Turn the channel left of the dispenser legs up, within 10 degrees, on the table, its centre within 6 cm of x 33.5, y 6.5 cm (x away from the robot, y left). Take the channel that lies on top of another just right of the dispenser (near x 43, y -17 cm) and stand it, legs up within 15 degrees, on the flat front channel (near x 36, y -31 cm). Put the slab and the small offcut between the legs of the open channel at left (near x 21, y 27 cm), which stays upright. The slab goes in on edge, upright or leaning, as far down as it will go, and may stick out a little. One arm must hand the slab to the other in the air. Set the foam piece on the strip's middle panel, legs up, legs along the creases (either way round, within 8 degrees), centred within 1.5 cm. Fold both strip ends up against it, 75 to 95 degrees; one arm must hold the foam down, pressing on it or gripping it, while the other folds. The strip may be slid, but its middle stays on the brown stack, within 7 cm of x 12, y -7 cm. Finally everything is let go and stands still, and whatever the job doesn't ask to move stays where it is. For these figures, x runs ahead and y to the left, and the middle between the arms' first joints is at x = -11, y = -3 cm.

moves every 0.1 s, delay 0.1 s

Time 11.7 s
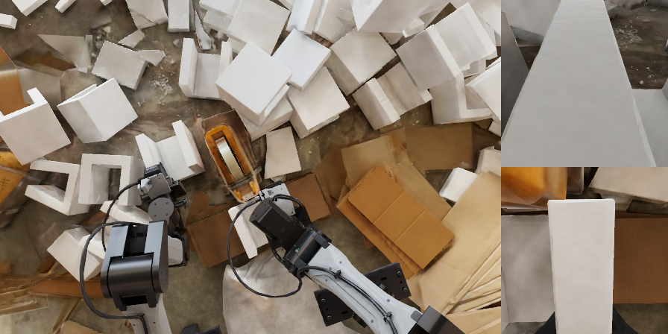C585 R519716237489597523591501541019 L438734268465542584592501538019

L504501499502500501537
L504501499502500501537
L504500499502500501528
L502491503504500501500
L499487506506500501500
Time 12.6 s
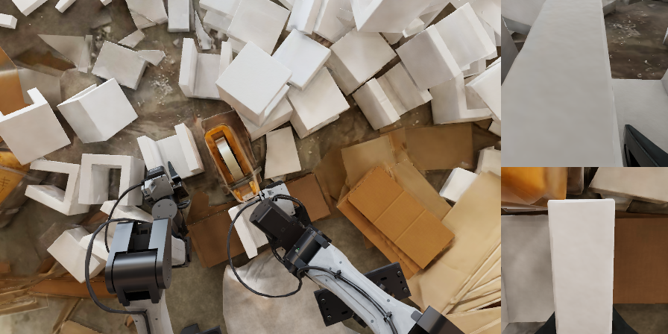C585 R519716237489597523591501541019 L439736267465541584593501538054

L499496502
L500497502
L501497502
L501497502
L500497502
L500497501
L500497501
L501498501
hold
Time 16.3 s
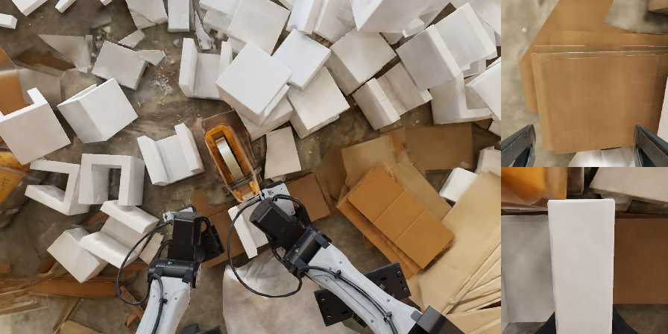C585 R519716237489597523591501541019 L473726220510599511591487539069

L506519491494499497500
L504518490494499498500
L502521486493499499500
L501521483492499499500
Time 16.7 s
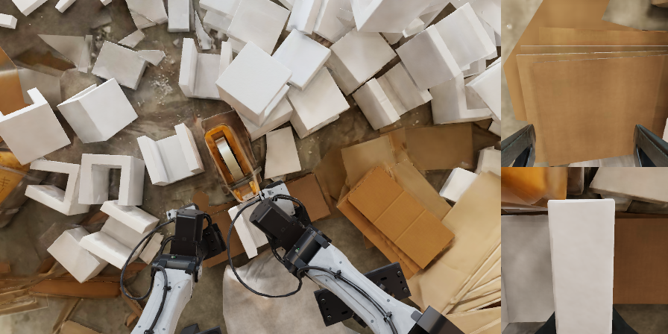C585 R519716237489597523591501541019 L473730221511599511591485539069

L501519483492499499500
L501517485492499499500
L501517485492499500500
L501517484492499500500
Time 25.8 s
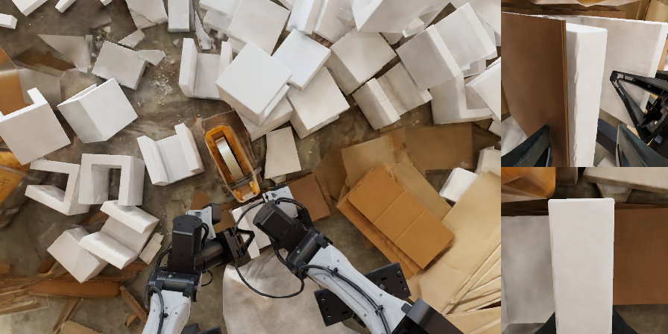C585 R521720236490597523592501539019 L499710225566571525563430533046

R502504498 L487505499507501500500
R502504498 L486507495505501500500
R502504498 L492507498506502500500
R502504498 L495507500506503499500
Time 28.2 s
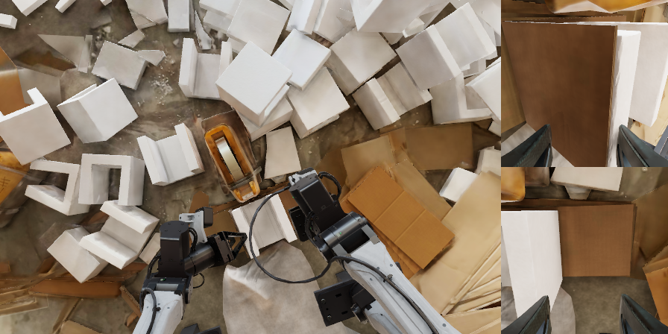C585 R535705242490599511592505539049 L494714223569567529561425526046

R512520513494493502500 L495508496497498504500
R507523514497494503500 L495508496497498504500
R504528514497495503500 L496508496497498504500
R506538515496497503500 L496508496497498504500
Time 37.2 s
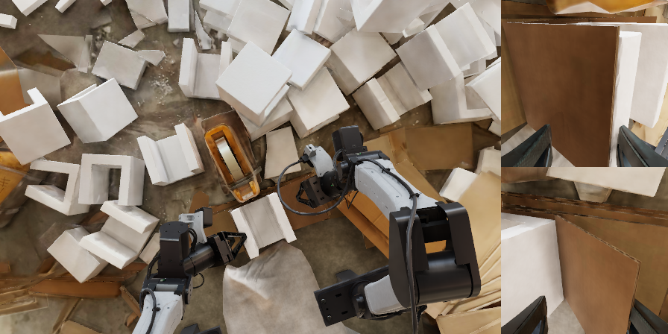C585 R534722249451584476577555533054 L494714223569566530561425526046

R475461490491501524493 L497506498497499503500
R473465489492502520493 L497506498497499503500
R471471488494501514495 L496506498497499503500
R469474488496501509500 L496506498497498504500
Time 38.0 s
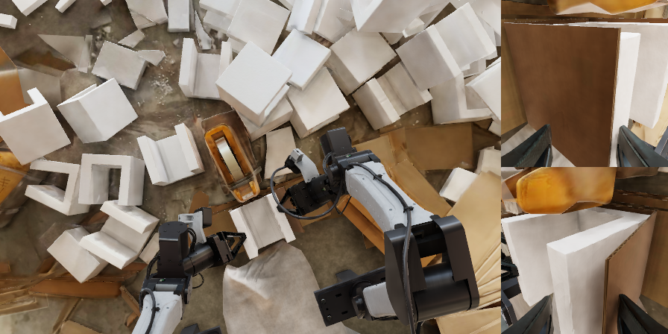C585 R519711241437570468565571527046 L494714223569566530561425526046

R483492498503502502500 L496506498497499504500
R491492502503502503500 L497506498497499504500
R494492504502502503500 L497506498497499503500
R494492504503501504500 L496506498497499503500
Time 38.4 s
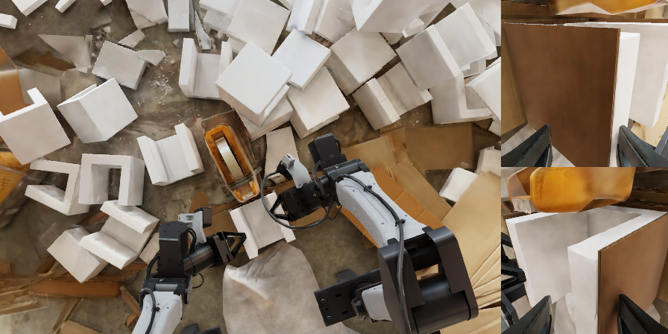C585 R517711240437571468566570526046 L494714223569566530561425526046

R508486508505500499500 L500498498496498504500
R521480512507499495500 L504490499495498504500
R527479523511503490500 L504476498495498504500
R529483532515507485500 L503463498495498503500
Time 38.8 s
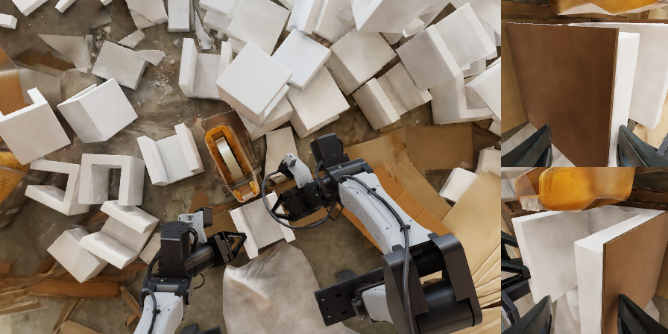C585 R519707243438574472568568528046 L494714223564571529565430529046

R521495534517510483500 L505454500495499506500
R513503535518513483500 L508449505496500509500
R508508538520515484500 L512454508495501513500
R506511538522515484500 L512463505493501515500
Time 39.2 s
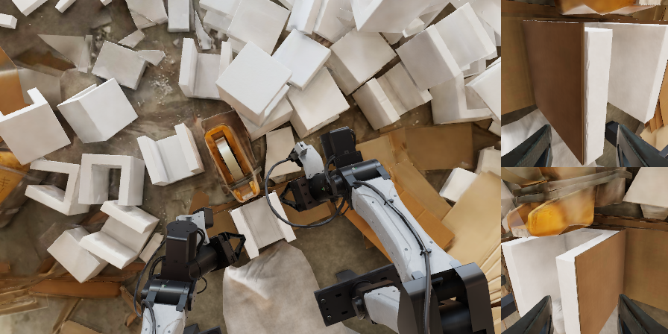C585 R523706251447584490579553530046 L494704224552582525575443533046

R505510540523516484500 L512471501490501517500
R505508544525516485500 L511473501490501518500
R504507546526517485540 L511475501490500518500
R505505547527517486540 L510475501490500518500
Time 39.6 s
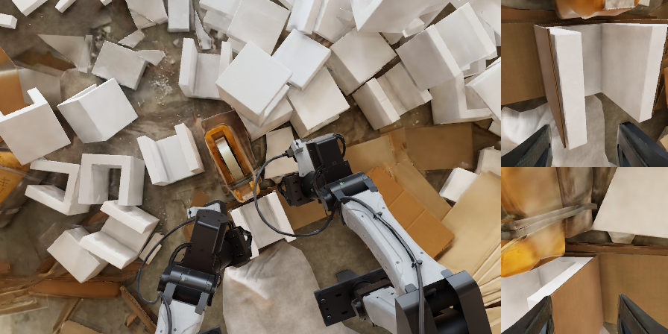C585 R523711257460591509589536529064 L496698225531594514587466534046

R504503548527518486534 L510475500490499519500
R505503548527518486513 L511474500490499519500
R505504548527518486507 L514474500490500517500
R506507546526518486500 L517474499490500515500
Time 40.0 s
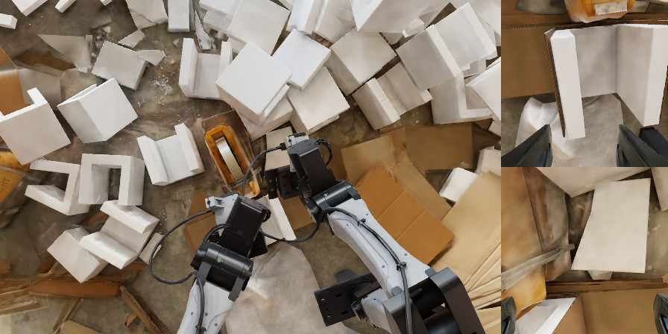C585 R521714266473591532595519524097 L500694227508600505594491533046

R506511543524517488500 L512479497492499508500
R504511541522515491500 L508483494495498503500
R504509536519512493500 L504487492497497498500
R504507530515509495500 L506487496499496496500
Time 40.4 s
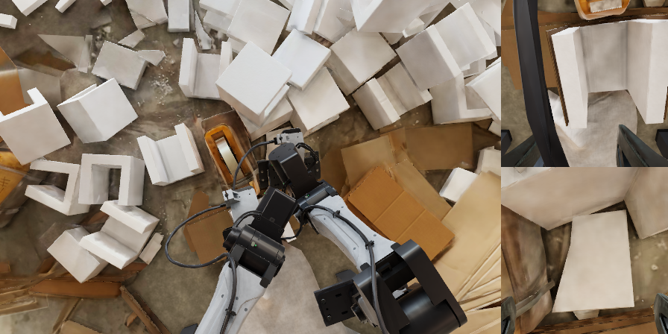C585 R521721273487587547598506516097 L501691227494600498595506531046

R503504525512507497500 L510487500500497493500
R503503521509505499500 L511487501501497493500
R502502518508504499500 L512488501501498492500
R502502517507503499500 L510491500501498493500
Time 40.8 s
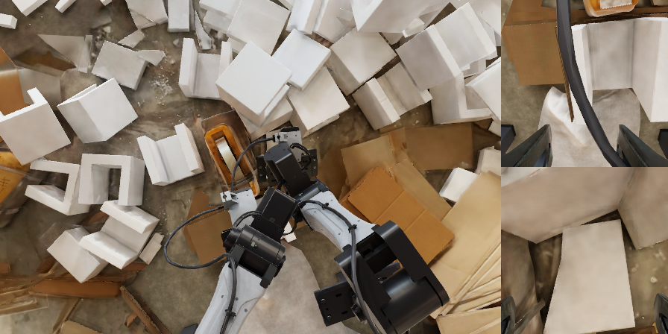C585 R521724276489585551599504514097 L501690227495600498594505533046

R502502516507503499500 L507493499500499495500
R503503516506503499500 L505493500501500496500
R503502516506503499500 L503494501
R503500516506503499500 L501496500
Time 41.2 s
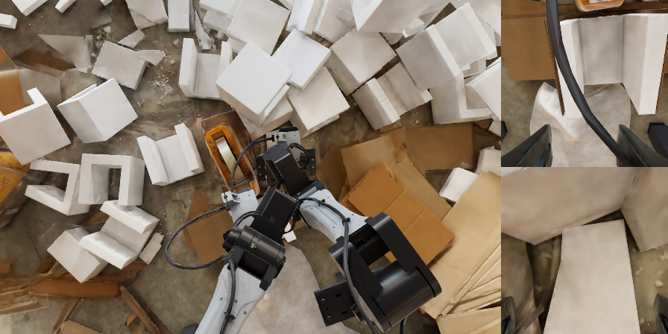C585 R520727276489585551599504514097 L503689227500600498594501534046

R502497515506503499500
R502494515506503499500
R502493515506503499500 L499502501
R503493515506503499500 L499502501
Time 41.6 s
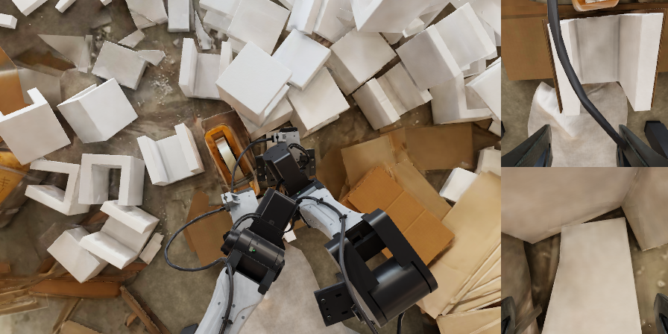C585 R520728276489586551599504514097 L503688227501600499594500534046

R503493516506503499500 L499502501
R502494514506503499500 L499502501
R503496510504502499500 L499502500
R503499505 L499502500
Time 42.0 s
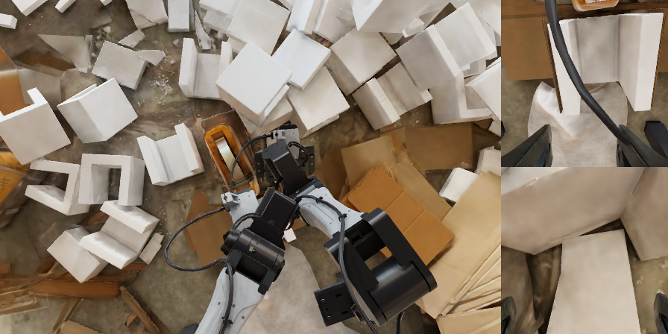C585 R520726279490583555599503513097 L503688227501600499594500534046

R503500502
R502500501
hold
hold
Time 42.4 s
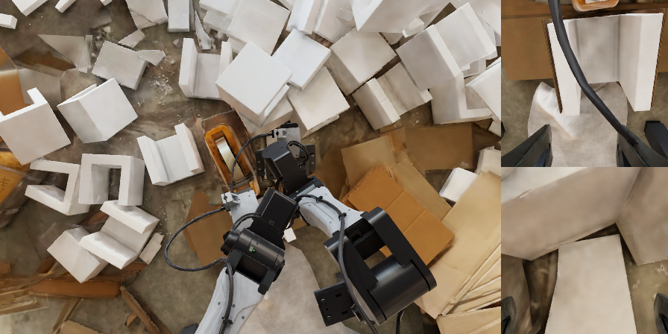C585 R521726280491583556599503512097 L503688227501600499594500534046

hold
hold
hold
hold
hold
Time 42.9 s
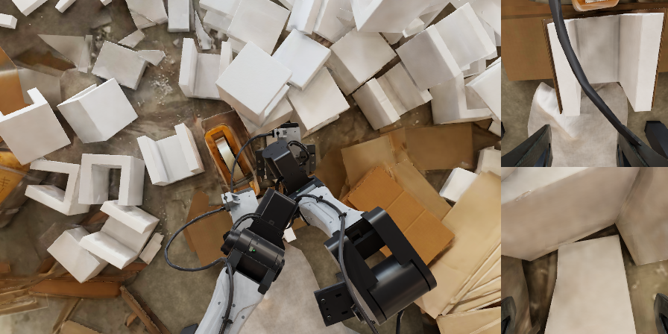C585 R521726280491583556599503512097 L503688226501600499594500534046

hold
R500510503 L491500503502500502500
R500519507501500500500 L481500504504501502500
R501527509 L474500505506500502500
R501529510 L472496505507499502500
R499516509 L483494506507500501500
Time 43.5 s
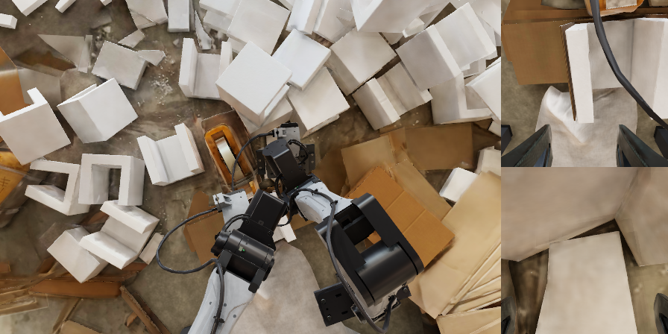C585 R522735281493584554599501511097 L496690226498600500594502535046

R496510511503499502500 L492494506505500500500
R494509510502499503500 L498497505503501500500
R495508507 L499498503
R497512504 L499497503
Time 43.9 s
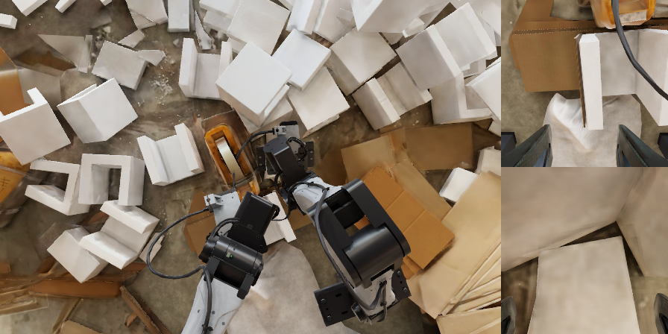C585 R522739284493583556599501511097 L495689227498600504594501534046

R497511502 L499498502
R496512502 L499498502
R496511502 L499498501
R496509502 L499498501
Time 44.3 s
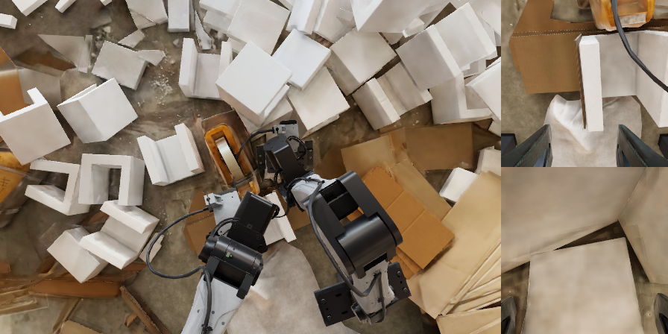C585 R522742285493583555599501511097 L494689227497600504594501534046

R496507502 L500498500
R496508501
R497509501
R497508500
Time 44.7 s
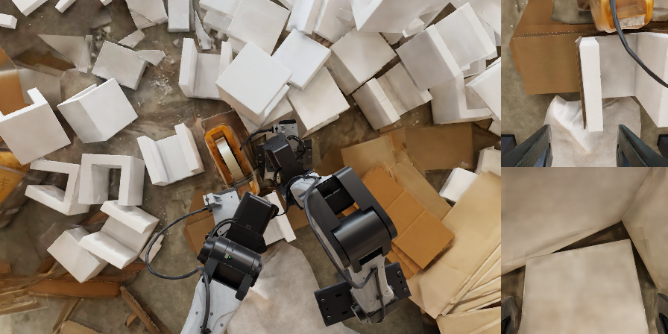C585 R522744286493583556599501511097 L494688228498600505594500534046

R497505499
R497502499
R497502499
R497502499
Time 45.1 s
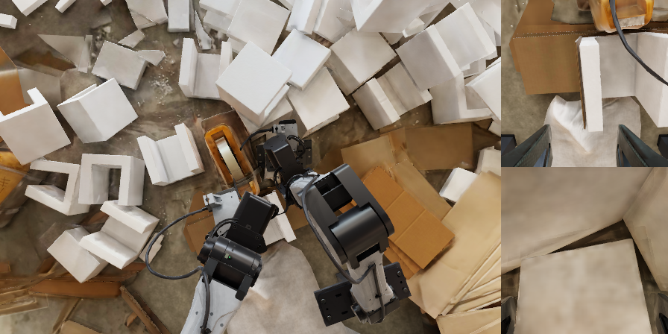C585 R522745286493583556599501511097 L494688228498600505594500534046

R497502498
R497502498
R498502498
R499501498
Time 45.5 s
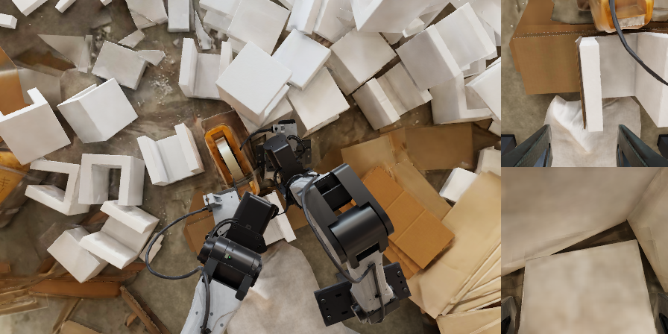C585 R521745286491583556599503512097 L494688228498600505594500534046

hold
hold
hold
R501500499500500499460
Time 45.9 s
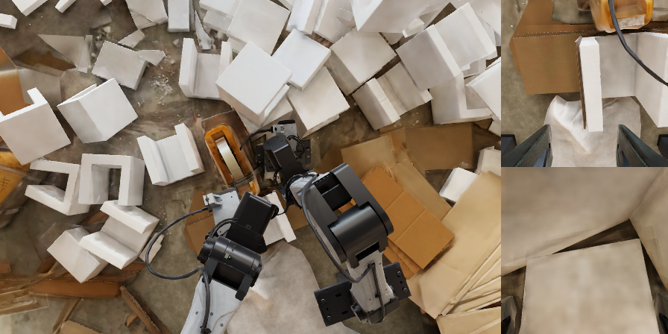C585 R521745286491583556599503512097 L494688228498600505594500534046

R501500499500500499460
R501500499500500499460
R501500499500500499460
R501500499500500499460
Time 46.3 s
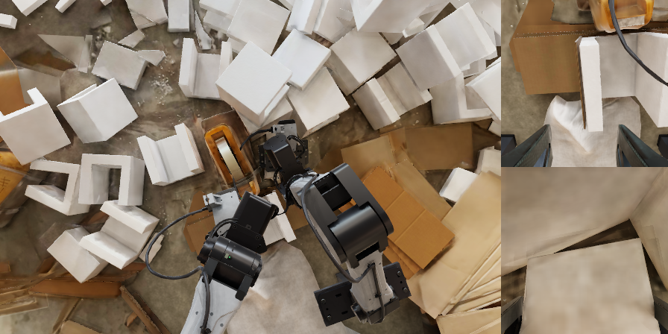C585 R521745286491583556599503512083 L494688228498600505594500534046

R501500499500500499460
R502494498
R503488496499501499490
R503481496
R503475496
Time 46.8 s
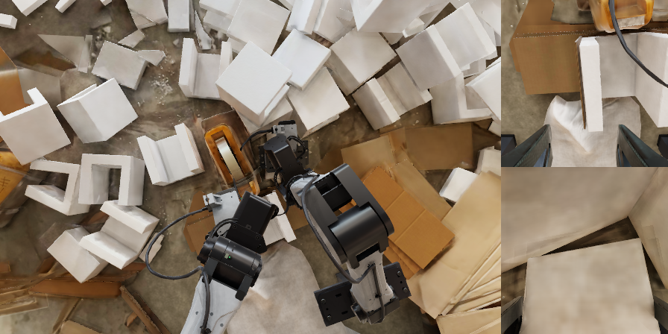C585 R522745285492584554599502512083 L494688228498600505594500534046

R501467497500501499490
R501464496
R501459491499501499490
R501455487
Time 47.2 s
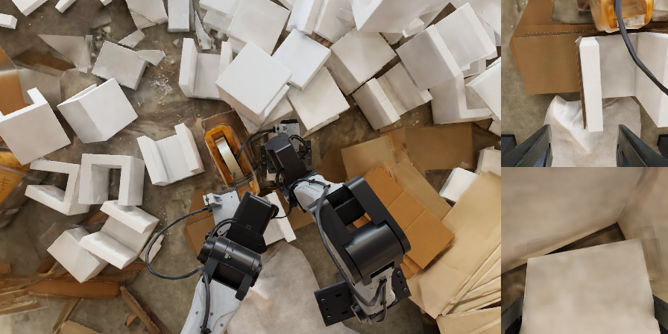C585 R522735284492583555599502512083 L494688228498600505594500534046

R501467488
R501466490498501498490
R503466489497501498490
R503470491497501498490
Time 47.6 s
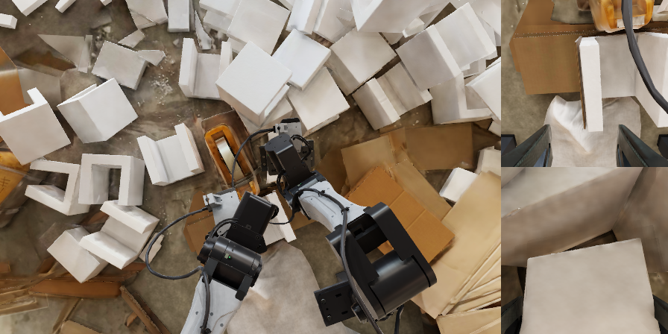C585 R522725281492584553599501513083 L494688228498600505594500534046

R500461498
R498457502
R497451505499501500490
R500445508501500501490
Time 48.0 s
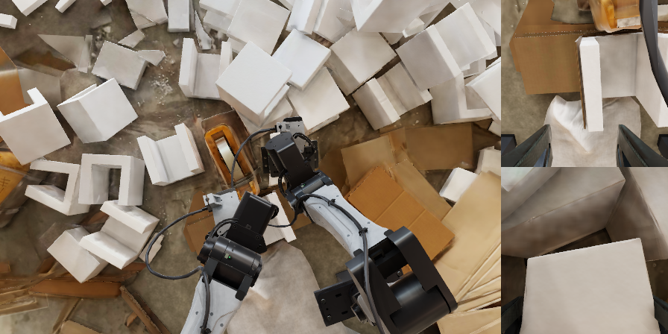C585 R522714281492585552599501513083 L494688228498600505594501534046

R504446508501499502490
R507449506500498502490
R507464504
R517471504500497502490 L505500509501499501500
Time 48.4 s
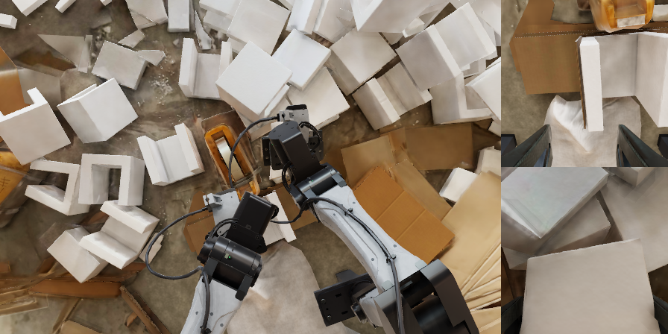C585 R523700285491583554599502513083 L494688228498600505594501534046

R528478503500496502490 L510501518502498502500
R536477505501496502490 L514501526503498503500
R539480503502496502490 L519507532503497504500
R537485500501495502490 L521512534503497505500
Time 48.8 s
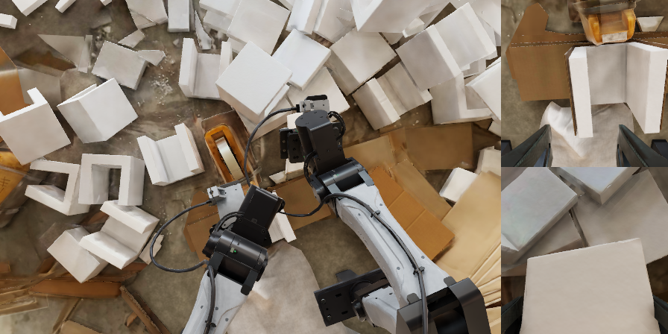C585 R534695288490583555599503513083 L498687234497600509594500534046

R538489498501495502490 L523513537503497505500
R524491498501495502490 L516511527502497504500
R523490498501495502490 L516512527503497504525
R525489499501495502490 L518514528503497505525
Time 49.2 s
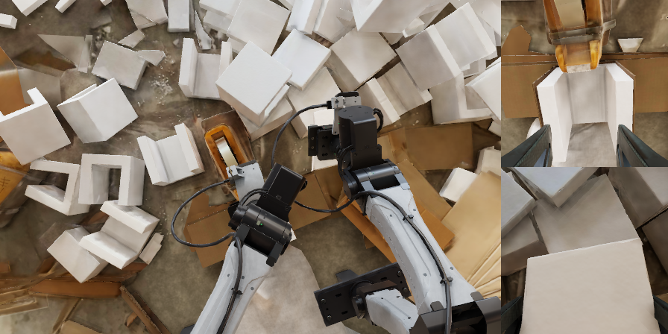C585 R546694289490583555599503513083 L504689243494599512594502535057

R534488500501496503490 L524517535504497505514
R527489499501497502490 L519518527502497504500
R519489499502496502490 L517522523501497504500
R515488499502496502490 L518523524500497504500
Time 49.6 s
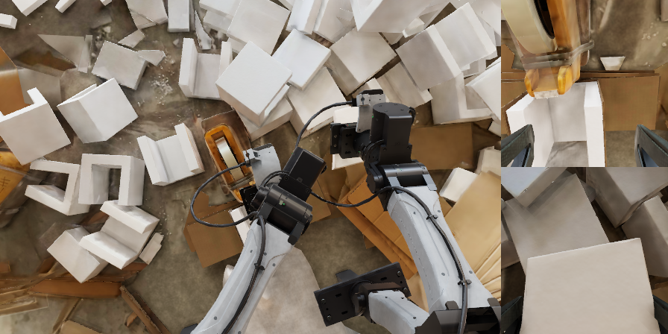C585 R557694289490584554599503512083 L511692253491598515593503536071

R519486500503497503490 L525527529501498504500
R517486501503499502490 L520525521500498503500
R511485502503498502490 L514533512494498501500
R507485503503498502490 L510540508489498499500
